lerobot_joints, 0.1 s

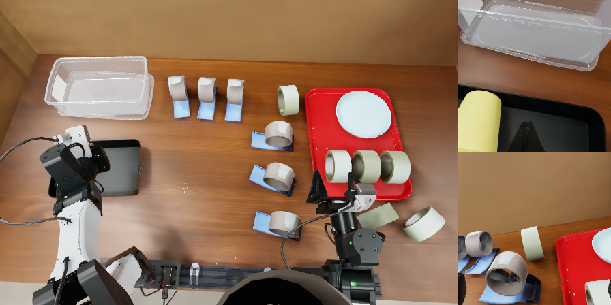R joints -1 0 1 -1 -5 12, 244 -234 211, 100 9 -2, 8 -97 -22, 93. L joints 34 67 31 1 12 8, 313 407 166, 80 26 -55, 32 -95 1, 0. Camera 0 13 908, 39 2 -92, 5 -100 0
{"right_j1.pos": -1.0, "right_j2.pos": 0.0, "right_j3.pos": 0.8, "right_j4.pos": -1.1, "right_j5.pos": -5.3, "right_j6.pos": 12.5, "right_grip.pos": 100, "left_j1.pos": 34.0, "left_j2.pos": 67.0, "left_j3.pos": 31.4, "left_j4.pos": 1.2, "left_j5.pos": 11.6, "left_j6.pos": 8.3, "left_grip.pos": 0}

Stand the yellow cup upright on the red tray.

{"right_j1.pos": -1.0, "right_j2.pos": 0.0, "right_j3.pos": 0.8, "right_j4.pos": -1.1, "right_j5.pos": -5.3, "right_j6.pos": 12.5, "right_grip.pos": 100, "left_j1.pos": 38.1, "left_j2.pos": 66.6, "left_j3.pos": 33.5, "left_j4.pos": -2.3, "left_j5.pos": 16.0, "left_j6.pos": 12.4, "left_grip.pos": 43}
